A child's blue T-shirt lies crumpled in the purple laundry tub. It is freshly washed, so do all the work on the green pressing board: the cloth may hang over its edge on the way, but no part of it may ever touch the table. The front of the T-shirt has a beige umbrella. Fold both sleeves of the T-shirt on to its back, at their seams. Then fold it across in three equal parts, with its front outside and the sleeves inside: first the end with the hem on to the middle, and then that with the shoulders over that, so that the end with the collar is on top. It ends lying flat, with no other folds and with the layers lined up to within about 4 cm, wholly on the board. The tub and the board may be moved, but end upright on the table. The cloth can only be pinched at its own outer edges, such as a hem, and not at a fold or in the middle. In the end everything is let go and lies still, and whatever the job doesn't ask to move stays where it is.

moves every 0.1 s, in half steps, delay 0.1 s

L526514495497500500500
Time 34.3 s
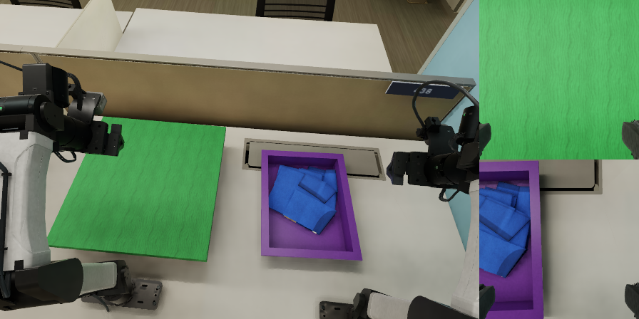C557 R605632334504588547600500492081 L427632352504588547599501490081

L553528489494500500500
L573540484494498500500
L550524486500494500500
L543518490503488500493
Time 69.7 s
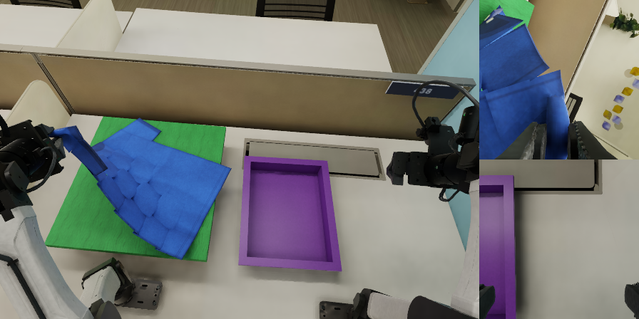C557 R605632334504588547600500492081 L410616341489554583467419548012

L462552500493502501490
L451568497490498501490
L465552500492502500490
L463550499492502500490
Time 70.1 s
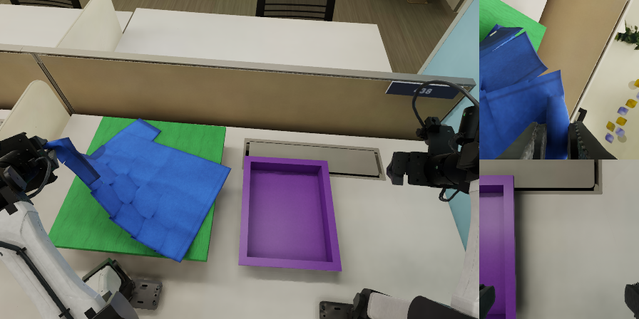C557 R605632334504588547600500492081 L402625340485558580465421550012

L458552498492500500490
L445570496489496500490
L459558500490498498490
L459556500490498498490
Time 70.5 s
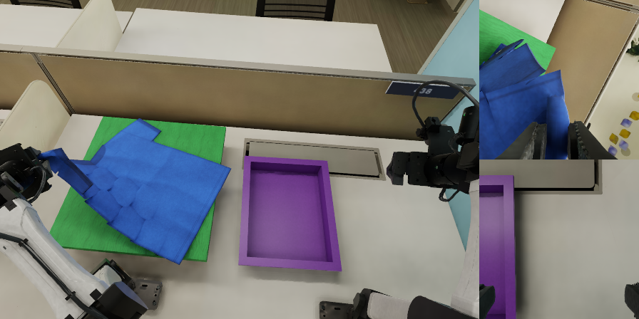C557 R605632334504588547600500492081 L395633338481561577463423552012

L453556497492498500490
L442570493490494498490
L456558497490498495490
L463560501489498494490
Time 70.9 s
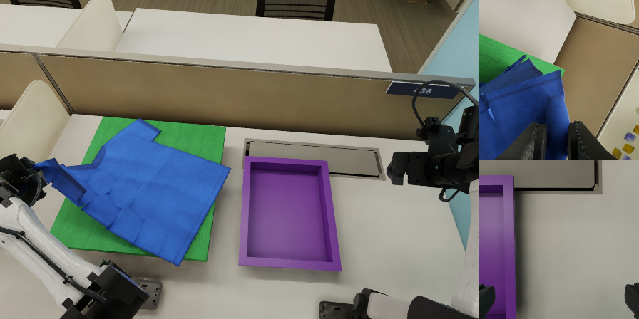C557 R605632334504588547600500492081 L389640336478564574460425553012

L463566504485494492490
L467568503485492489490
L479580506475488482490
L491584511470484473490
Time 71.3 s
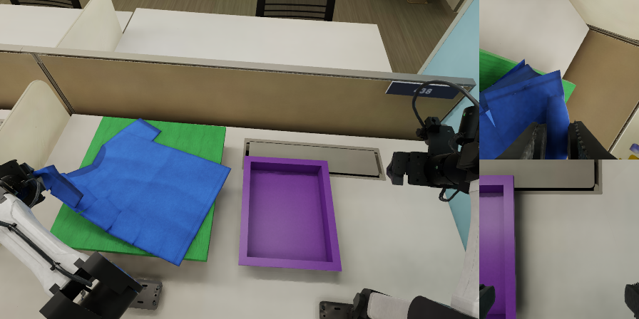C557 R605632334504588547600500492081 L383650337477569569456430556012

L498566510474488478490
L502572509473484473490
L506568503471484475490
L508572506471484472490
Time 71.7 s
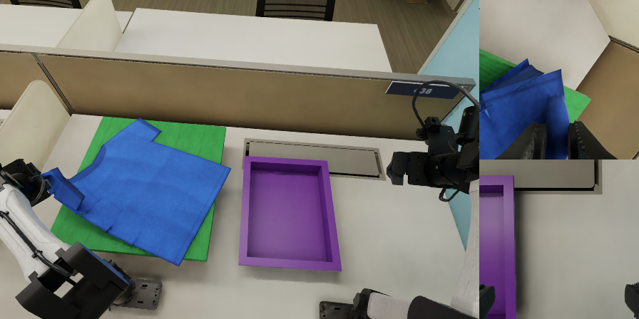C557 R605632334504588547600500492081 L383656340481576562449439560012

L507558499475486476490
L507550496478486479490
L509544495480488481490
L512546495478490479490
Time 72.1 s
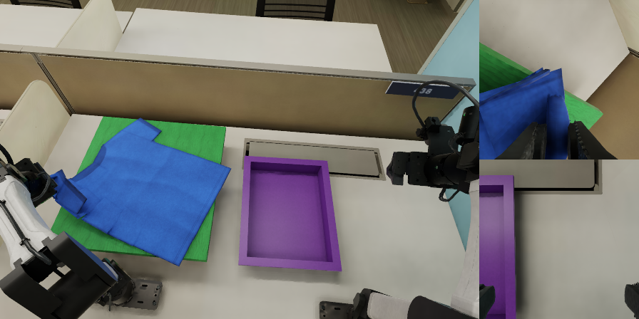C557 R605632334504588547600500492081 L384663341484582555441447561012

L512544495480492481490
L512538495481492482490
L513534493481494482490
L513536493481494482490
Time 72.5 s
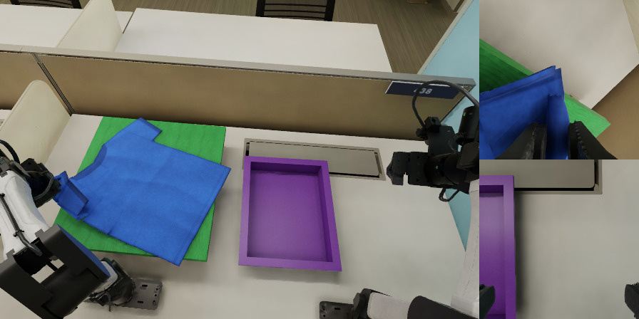C557 R605632334504588547600500492081 L384667342486586550436454562012

L513534493481494482490
L512526492484496485490
L512518492486496488490
L510514491488498490490
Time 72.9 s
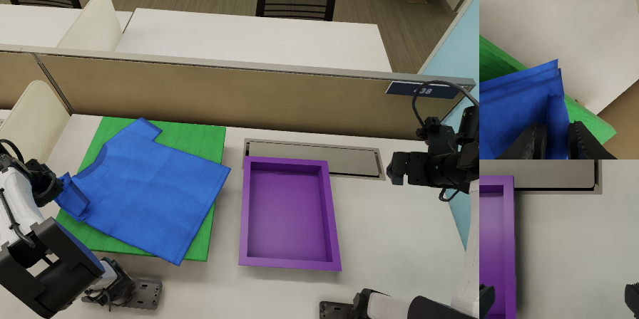C557 R605632334504588547600500492081 L384670343488588547434458562012

L510512491488498490490
L510512491488498490490
L512514489488498490490
L512514489489500491490
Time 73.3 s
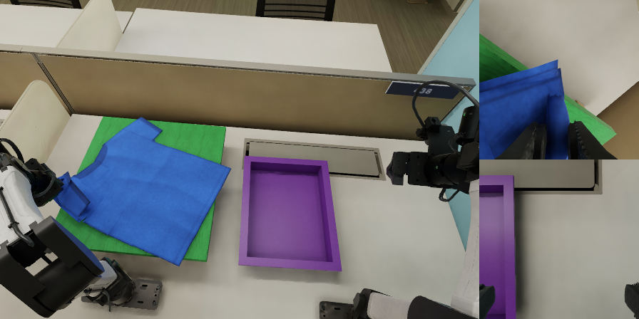C557 R605632334504588547600500492081 L384670343489589545433460562012

L510512491492500494490
L506506495
hold
hold
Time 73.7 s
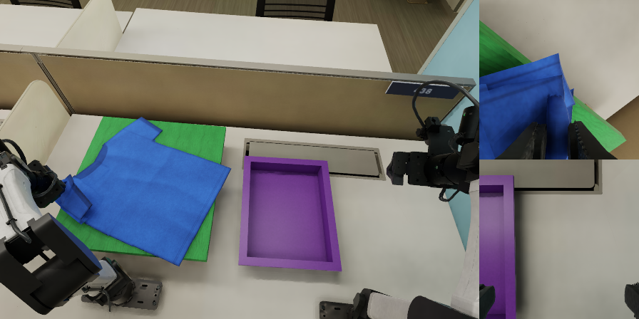C557 R605632334504588547600500492081 L386671341492590542432464564012

hold
hold
L499496501500500500515
L499492501500500500515
L501466504500500500519
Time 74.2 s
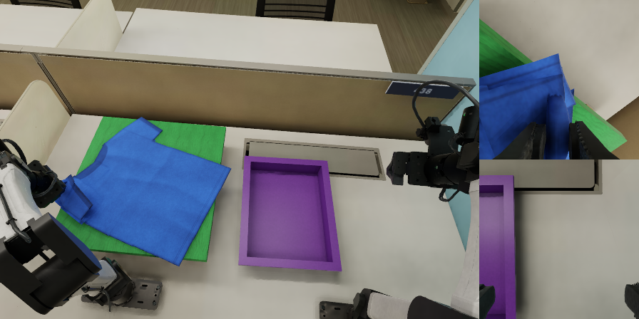C557 R605632334504588547600500492081 L386671342492590542432464564025

L505444506500500500507
L522446524497512506500
L538464535493526510500
L555496547487536509500
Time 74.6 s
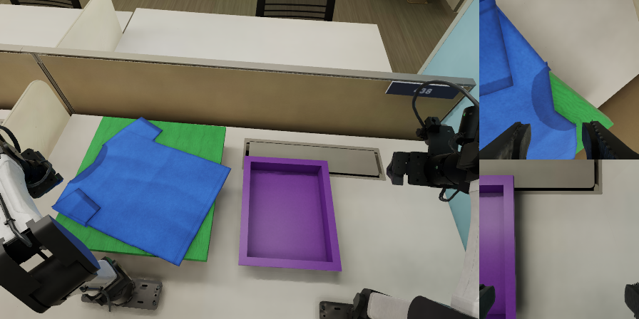C557 R605632334504588547600500492081 L388661347491589544437460567032

L553514552484538512500
L534514537490528512500
L531512539491528517500
L532506549494532520500
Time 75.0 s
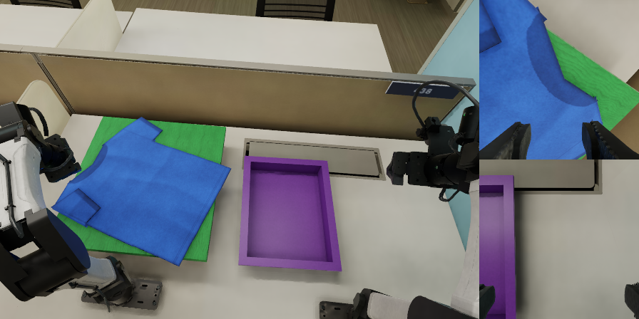C557 R605632334504588547600500492081 L396663355495592539452463580032

L525504545495528518500
L529506552495532518500
L529506555495534518500
L521504549497528517500
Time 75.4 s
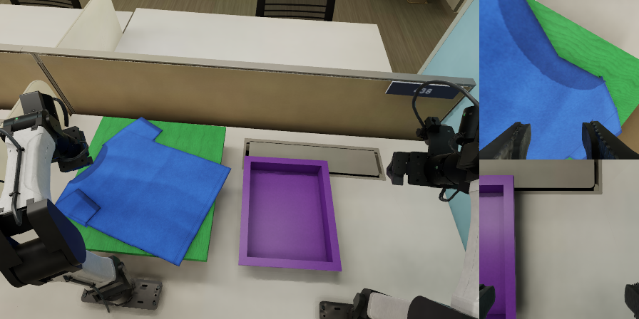C557 R605632334504588547600500492081 L403664363495593537469464588032

L529506552497532517500
L530508554494534520500
L525504548497530517500
L531508551495534518500
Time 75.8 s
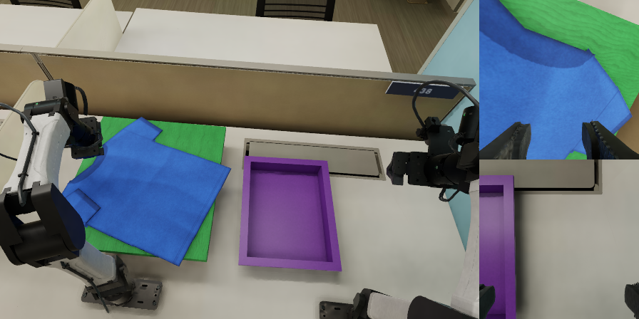C557 R605632334504588547600500492081 L410665373495593535487464592032

L532510549494536520500
L524506543495530518500
L532510549492534518500
L532512549491536519500
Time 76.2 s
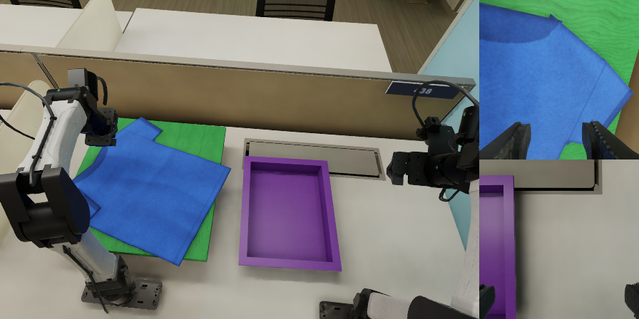C557 R605632334504588547600500492081 L416665381495594534504466594032

L524510543492530518500
L532514544491534517500
L532514544488536519500
L525510539491532517500
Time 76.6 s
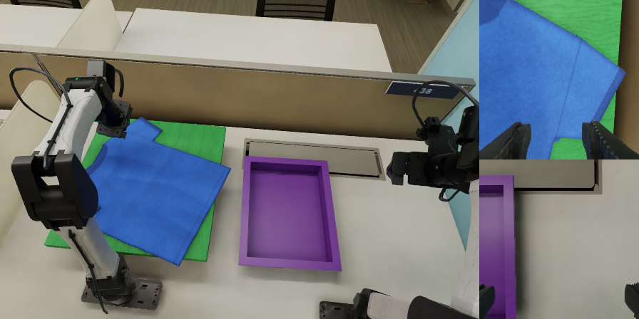C557 R605632334504588547600500492081 L422666391494594533522469593032

L528518539489534518500
L526522531489532518500
L524522538489532518500
L523526531491528517500
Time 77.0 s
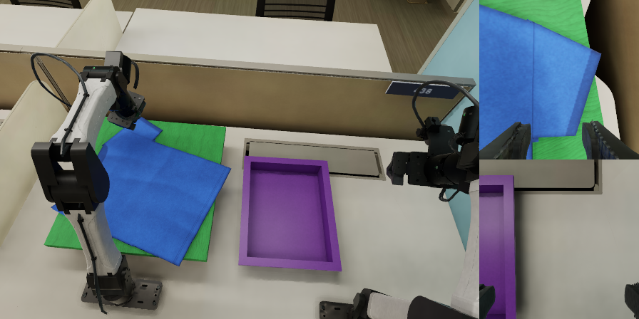C557 R605632334504588547600500492081 L428667399493594532538473588032

L516526523492524515500
L508524514492520512500
L505518514494516511500
L502516514495514510500
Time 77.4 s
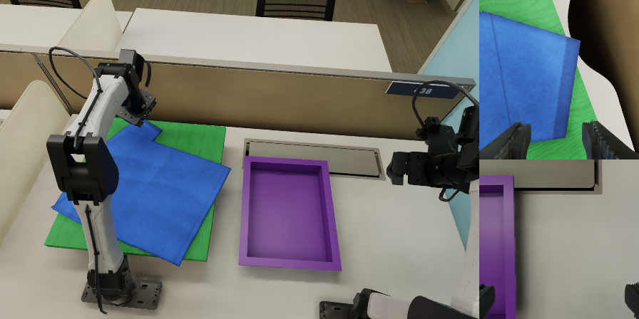C557 R605632334504588547600500492081 L432670403492595531548477585032

L502518511495514510500
L502518509495512510500
L504518510497512508500
L504518510497512508500
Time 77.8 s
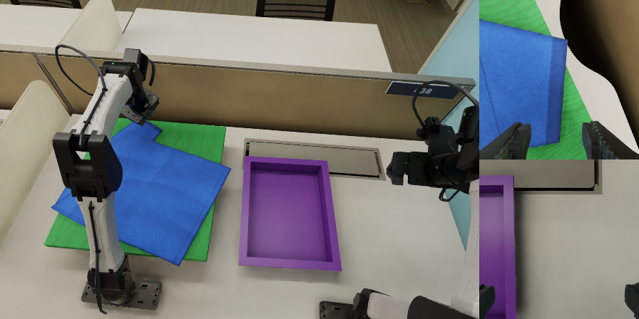C557 R605632334504588547600500492081 L433671405491595530553479582032

L500514508495508507500
L497512506497506506500
L494510503497504506500
L494510497497504506500
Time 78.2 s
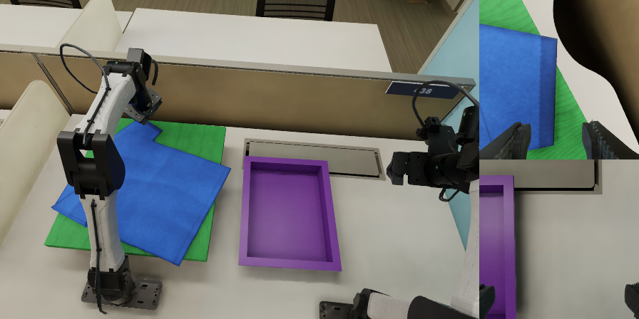C557 R605632334504588547600500492081 L434672407491595531555479581032

L493510498497504506500
L494510497497504506500
L494510497
L497510497
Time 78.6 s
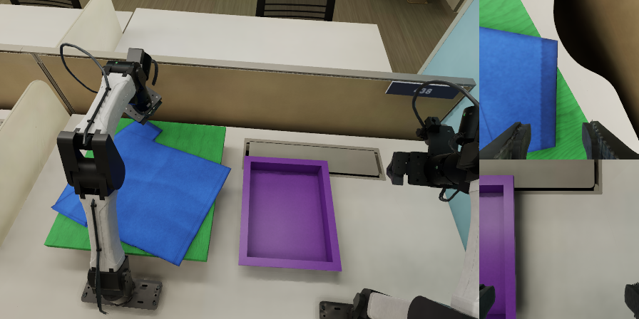C557 R605632334504588547600500492081 L433672407490595531556480580032

L497510497
L499510496
L500510497
L500506500
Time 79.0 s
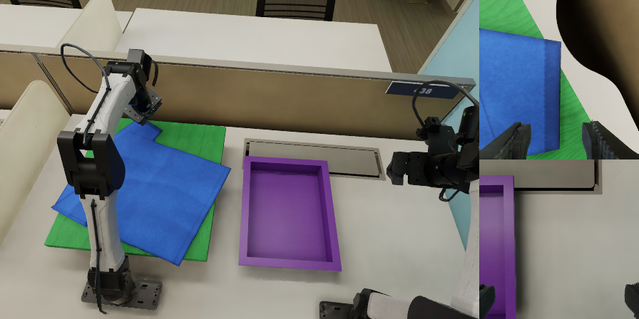C557 R605632334504588547600500492081 L433673406489595529557482580032

hold
hold
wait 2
L501502504
L504508507
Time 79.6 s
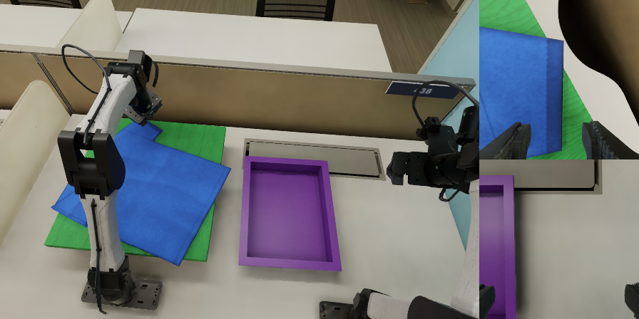C557 R605632334504588547600500492081 L433673406489595529557482580032

L505512509501502499500
L505514509501504499500
L505516506
L504516504
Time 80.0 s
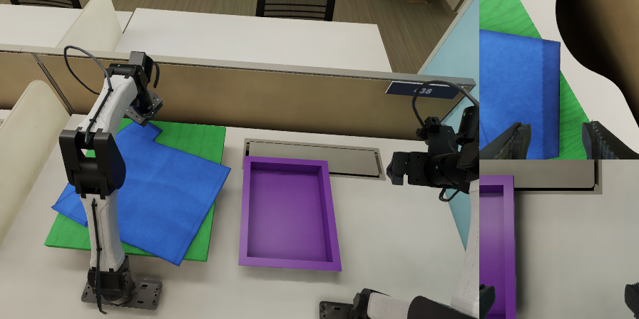C557 R605632334504588547600500492081 L433675407489595530558482580032

L504514502
L504512502
L504512502
L504508504
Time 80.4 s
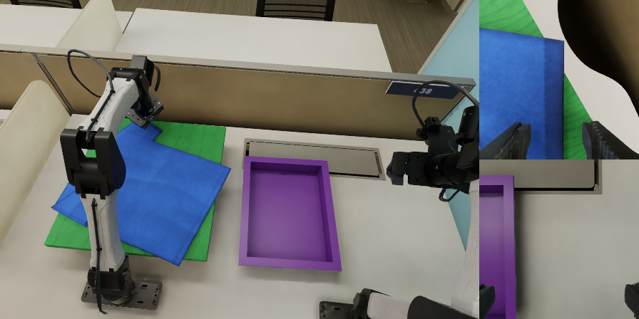C557 R605632334504588547600500492081 L433679407489595529558483580032

L504506504
L504504504
L504506502
L504506502
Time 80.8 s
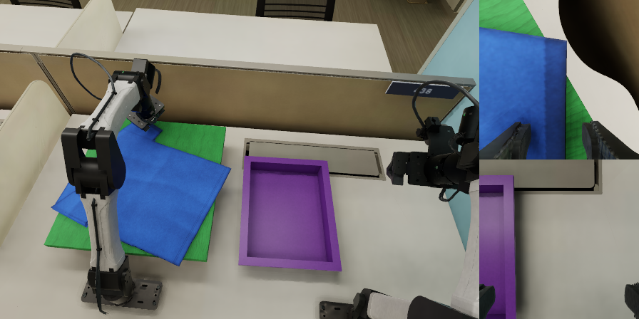C557 R605632334504588547600500492081 L433681407489595529558483579032

L500500500500500500500
hold
hold
hold
L500500500500500500468
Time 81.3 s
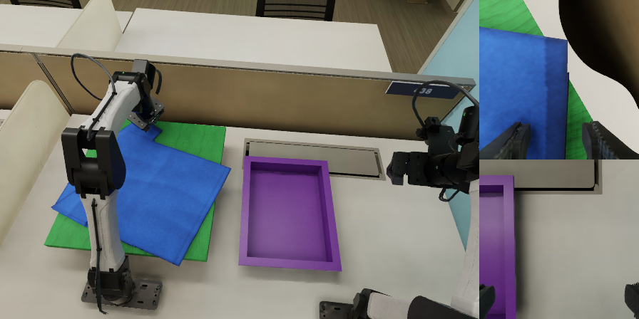C557 R605632334504588547600500492081 L433681407489595529558483579032

L500500500500500500468
L501500499500500497487
L503500497499500499489
L503500497499500499489
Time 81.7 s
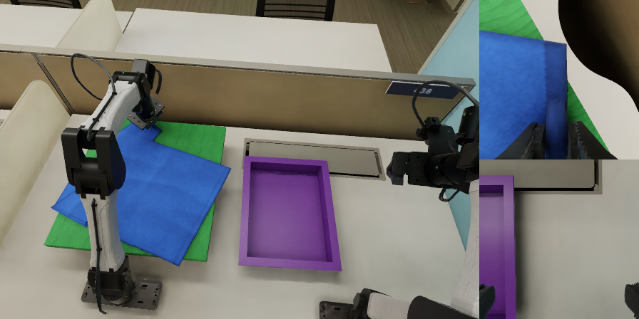C557 R605632334504588547600500492081 L433681408488595529558483579012

L503500497499500499489
hold
L501474499500486494490
L501448499500470492490
L497422494502462490490
L494412484502458490490
L486422458499468493490
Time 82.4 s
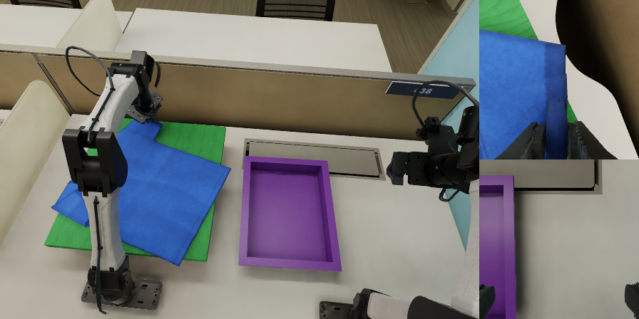C557 R605632334504588547600500492081 L433673409488595530549479585012

L481436441494478497490
L470454424496486496490
L465446415507490493490
L461442414522490491490
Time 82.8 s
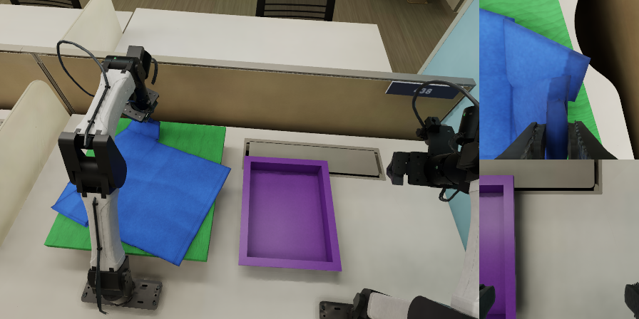C557 R605632334504588547600500492081 L432670398488597522540484590012

L462440435532492490490
L474452466530494491490
L483472488536498489490
L489490494539500489490
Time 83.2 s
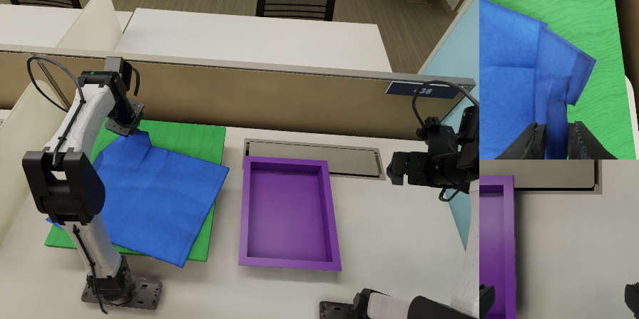C557 R605632334504588547600500492081 L427665388492595531536474590012

L489494488540500487490
L490472504536500492490
L492466512536500492490
L494470514534500493490
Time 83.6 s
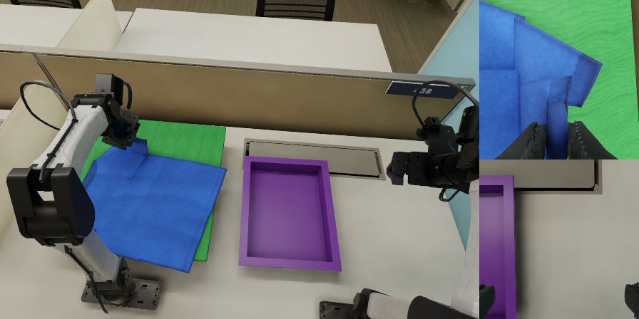C557 R605632334504588547600500492081 L426669384496591541533463587012

L493478504531500493490
L491474502531500493490
L490474501530500494490
L492476500530500494490
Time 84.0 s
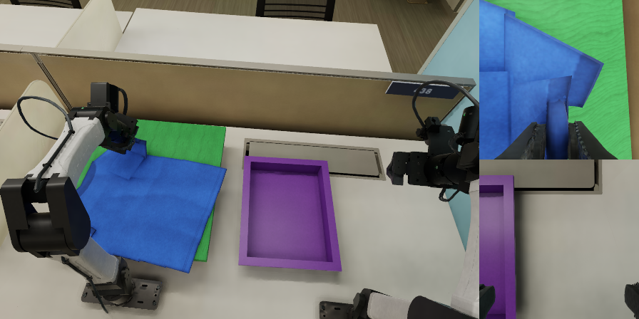C557 R605632334504588547600500492081 L425671383499587549531454583012

L493474501524500497490
L495472507520502498490
L495468510516502499490
L494470508513500499490
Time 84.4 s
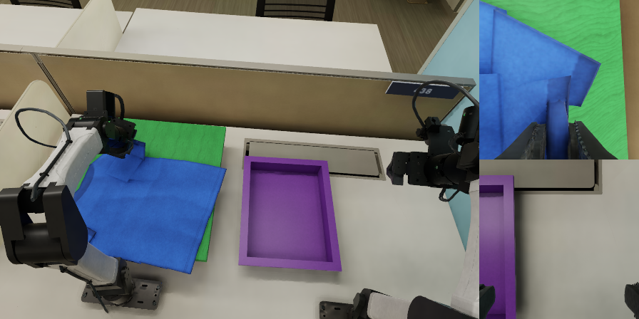C557 R605632334504588547600500492081 L425672382500585553531449581012

L494472505513500499490
L494472505513500499490
L496474504511500500490
L497480503508500500490
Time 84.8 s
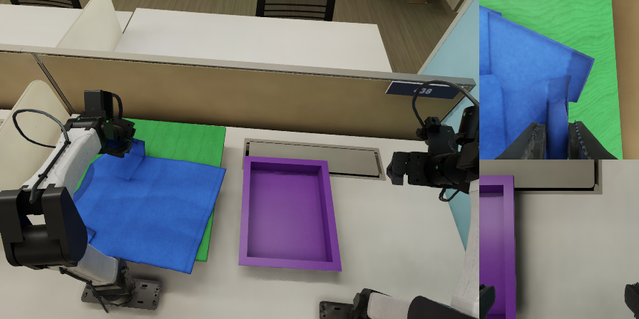C557 R605632334504588547600500492081 L424669383500583556530447579012

L500490503
hold
hold
hold
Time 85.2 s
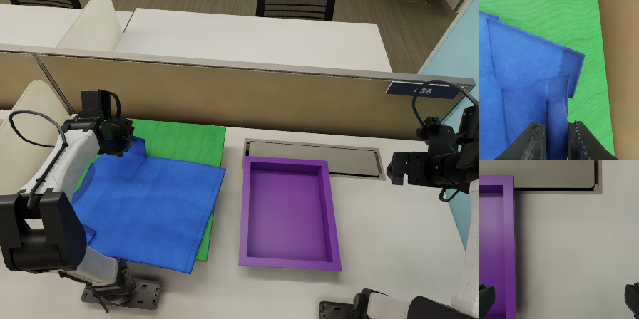C557 R605632334504588547600500492081 L424668383500582558530445578012

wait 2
L509500527495504510490
L518498554489506518490
L524498582485510528490
L529504587480510532490
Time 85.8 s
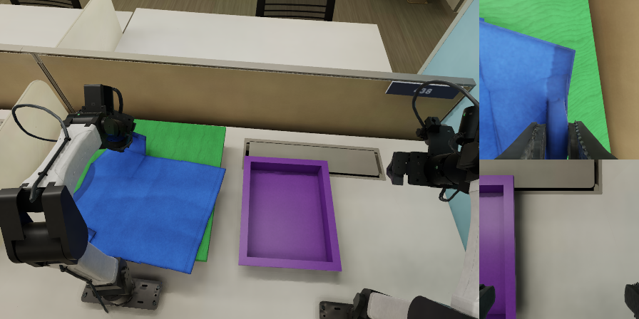C557 R605632334504588547600500492081 L426666388499582557534446577012

L523514574479510530490
L516516564478510529490
L513518561479512525490
L516518561479514525490
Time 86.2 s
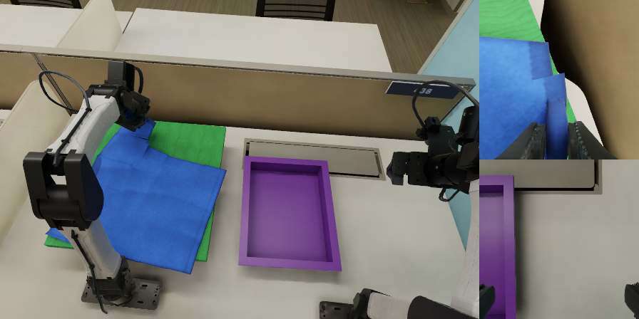C557 R605632334504588547600500492081 L431665405493585552546456577012

L514512542479510525490
L509506522479504525490
L496492490479496525490
L486480473481488526490
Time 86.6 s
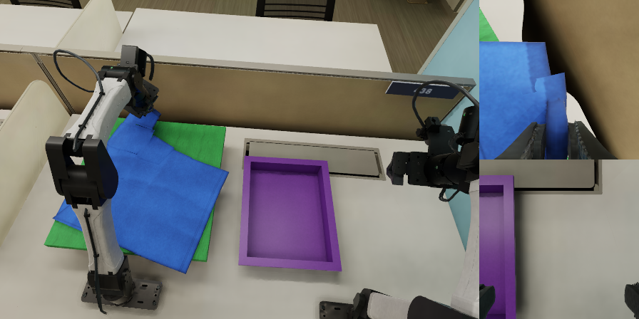C557 R605632334504588547600500492081 L434663412488587548553464577012

L478478458481482526490
L476478454482478525490
L473486444485472522490
L467488435489470521490
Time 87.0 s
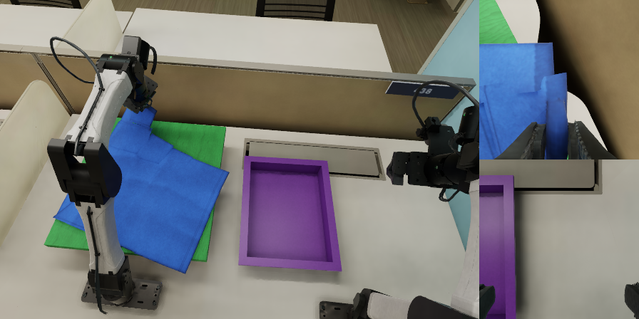C557 R605632334504588547600500492081 L431656407477587544550472582012

L463494428498470513490
L461490422508472506490
L462486429523476498490
L464488446534480490490
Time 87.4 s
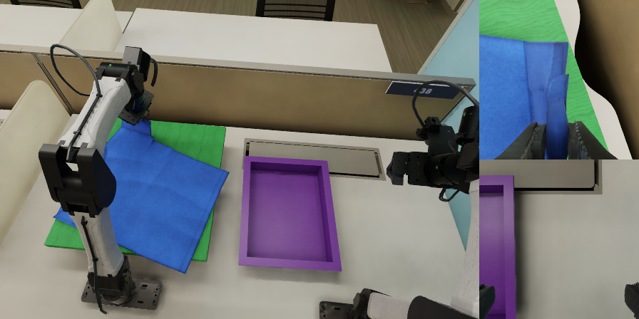C557 R605632334504588547600500492081 L428659394471588538543476587012

L471490475529484493490
L479504495530488488490
L491514508530494486490
L493530495526494484490
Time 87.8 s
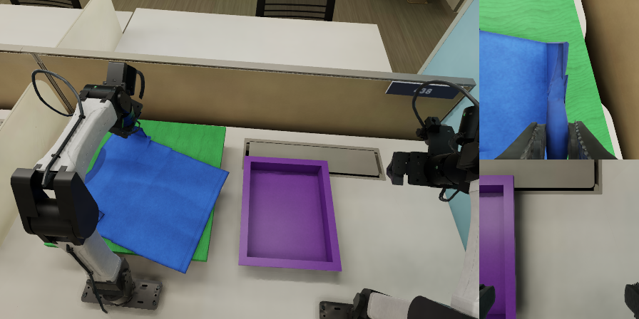C557 R605632334504588547600500492081 L423661387473584547536463586012

L494516503526494484490
L498502513527496486490
L501500516525498488490
L500502511520498489490
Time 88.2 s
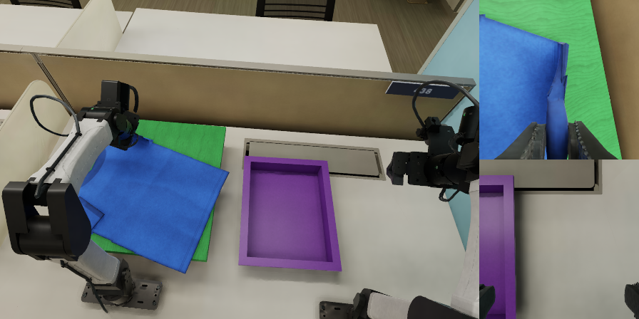C557 R605632334504588547600500492081 L422666385478581554532453582012

L500502508516496491490
L498502507516496491490
L497504506516496491490
L498500504513496493490
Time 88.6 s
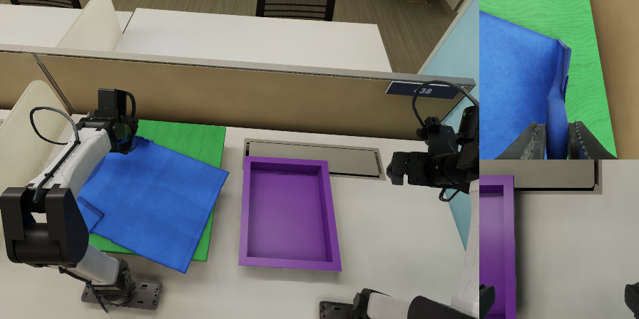C557 R605632334504588547600500492081 L422669385481578559530448580012

L498494507510496496490
L501490510507498496490
L500492506506498497490
L500494503
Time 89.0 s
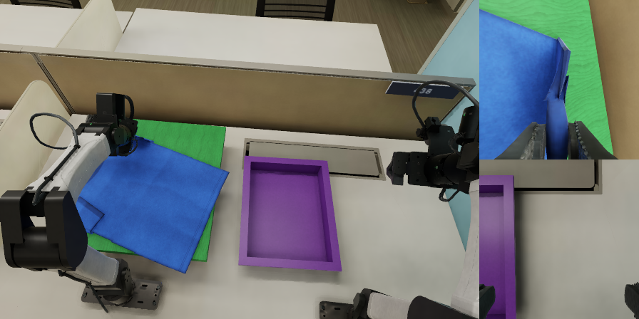C557 R605632334504588547600500492081 L422669386482577561530445578012

L499494501
L499494501
L499496501
hold
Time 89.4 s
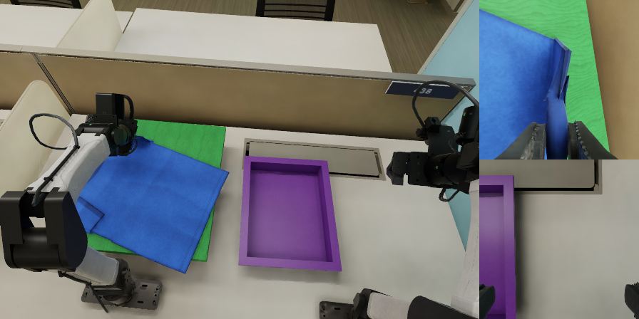C557 R605632334504588547600500492081 L422669386482576562529444578012

hold
hold
hold
L495508510510498496490
L492516518519498491490
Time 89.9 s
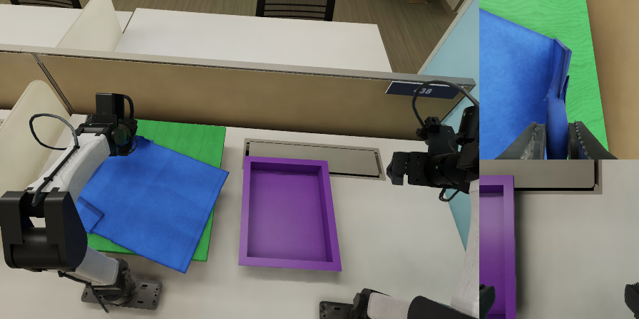C557 R605632334504588547600500492081 L422668386482576563528443577012

L489520526520500489490
L493514534517502492490
L500506538516504494490
L503510535509504495490
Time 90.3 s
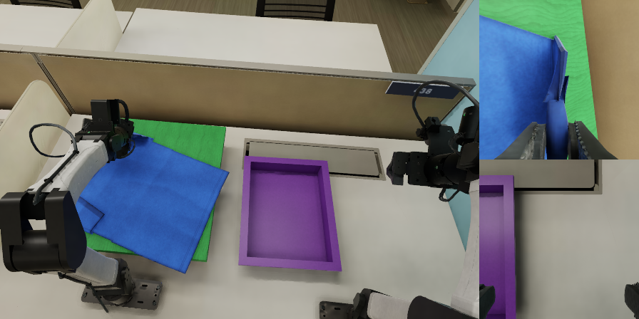C557 R605632334504588547600500492081 L420669389484569570524434571012

L502522528503504494490
L500528524500504497490
L500524524500504497490
L499524523
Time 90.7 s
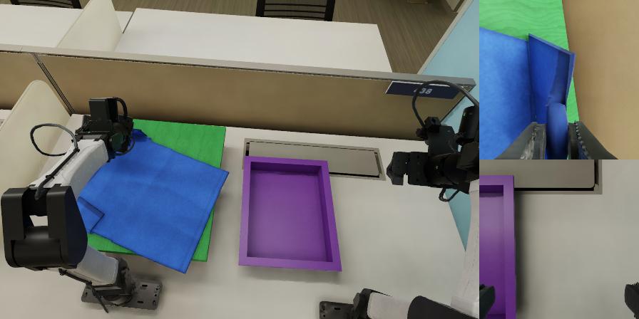C557 R605632334504588547600500492081 L419669393485567573524431568012

L499524517
L501522513
L504518510
L504518510
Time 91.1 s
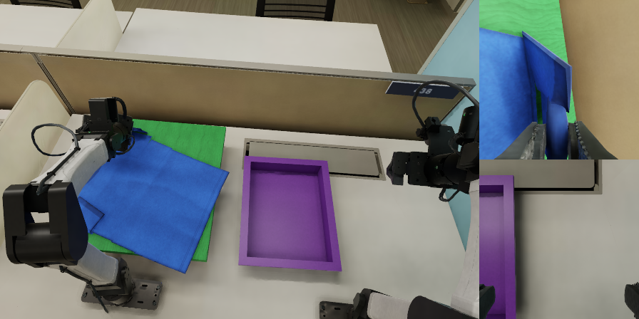C557 R605632334504588547600500492081 L419670393485566573523430568012

L504518510
L504518510
L504516507
L503510503
